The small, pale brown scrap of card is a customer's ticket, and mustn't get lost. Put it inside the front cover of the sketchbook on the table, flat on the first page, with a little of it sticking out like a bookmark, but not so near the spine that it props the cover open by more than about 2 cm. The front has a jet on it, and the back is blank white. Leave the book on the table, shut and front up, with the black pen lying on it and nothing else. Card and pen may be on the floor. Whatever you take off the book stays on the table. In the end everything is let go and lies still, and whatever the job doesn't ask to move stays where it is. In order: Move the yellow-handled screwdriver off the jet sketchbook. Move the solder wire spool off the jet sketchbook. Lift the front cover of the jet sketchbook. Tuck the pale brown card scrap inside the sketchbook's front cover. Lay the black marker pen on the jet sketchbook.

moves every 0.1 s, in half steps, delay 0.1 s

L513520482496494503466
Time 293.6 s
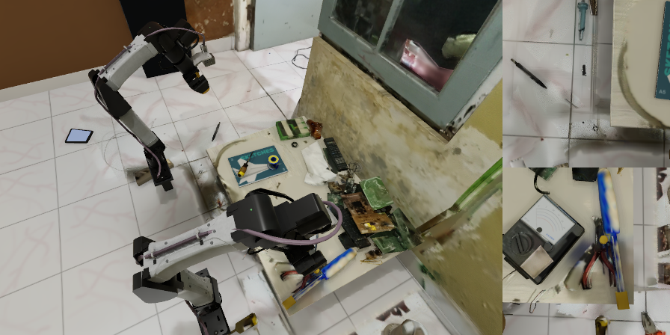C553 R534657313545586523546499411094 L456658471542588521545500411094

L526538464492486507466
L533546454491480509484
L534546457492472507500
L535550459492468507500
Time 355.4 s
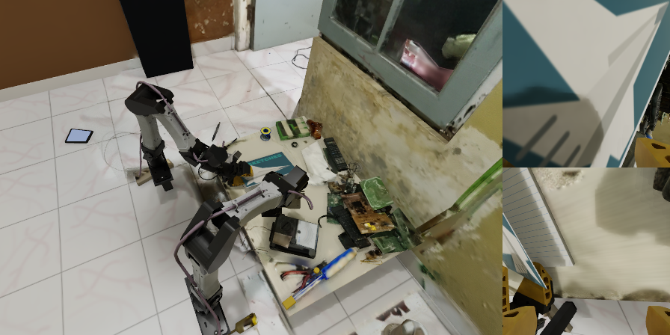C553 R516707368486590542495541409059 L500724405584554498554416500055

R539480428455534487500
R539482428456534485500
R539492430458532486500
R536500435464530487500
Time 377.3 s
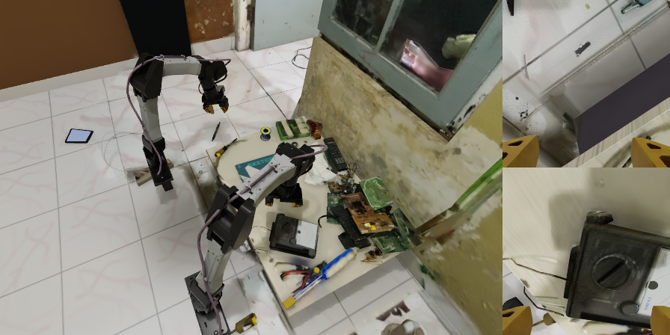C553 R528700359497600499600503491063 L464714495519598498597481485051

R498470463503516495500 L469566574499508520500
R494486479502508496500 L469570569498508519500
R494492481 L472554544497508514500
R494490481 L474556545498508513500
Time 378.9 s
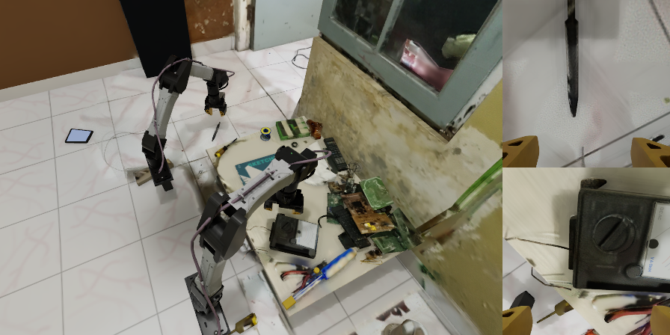C553 R527696354498600499599501484063 L456747524500600499598500480051

L486560506
L482558500494502504500
L482554500494500504500
L483550498494500504500
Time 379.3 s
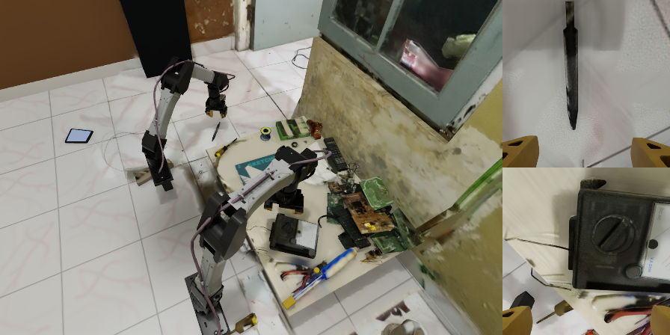C553 R527696354499600499599501484063 L456751526500600500598500480051

L481550498494500504500
L481550498494502504500
L480550495492500503500
L481548493491502505500
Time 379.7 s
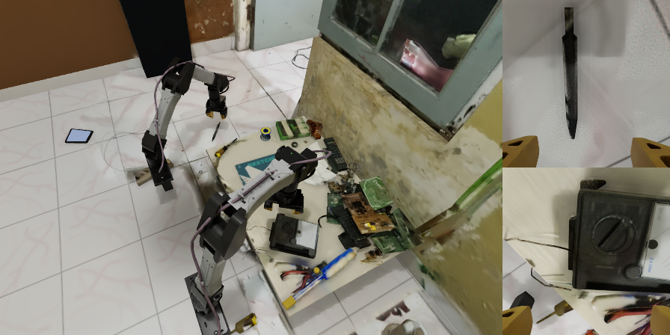C553 R527696354499600500599501484063 L456754527500600501598500480051

L481542493491502505500
L483536494494502504500
L485530495495500502500
L485530495495500502500
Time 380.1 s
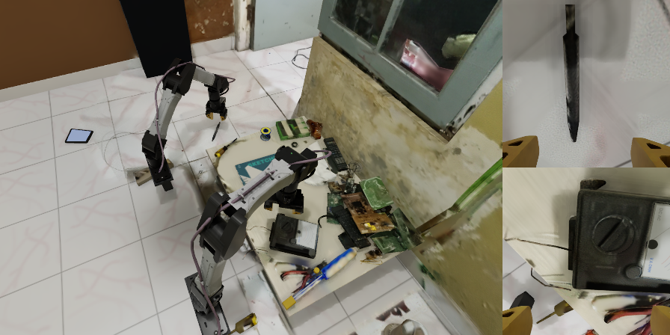C553 R527696354499600500599501484063 L456755526500600500598500479051

L483530494494500504500
L484528492494500504500
L490520493
L495508496
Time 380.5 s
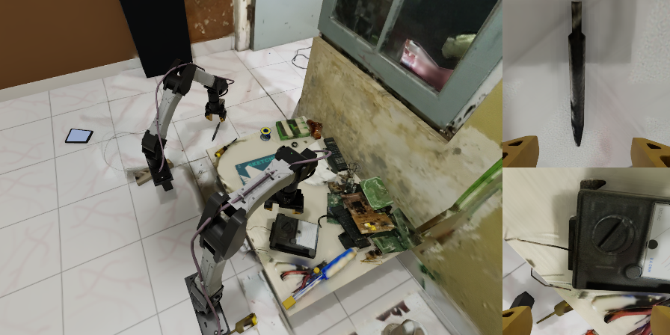C553 R527696354499600500599501484063 L454758526499600498598501480051

L499502497
L497502496
L497502496
L499502497
L497502496
L497502496
L497502496
L497502496
L497502496
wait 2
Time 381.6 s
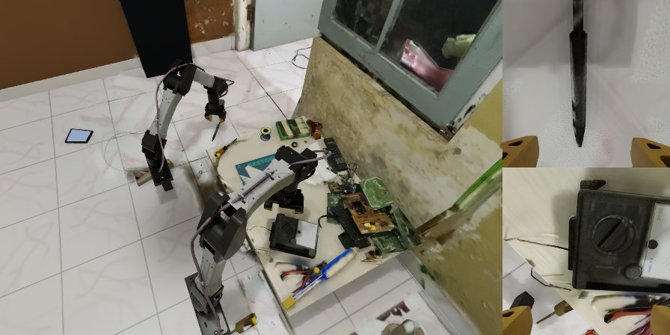C553 R527696354499600500599501484063 L454759526499600497598501479051

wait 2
L497526496500500500495
L494552495500502500495
L488572488497502501494
L485582481495502502500
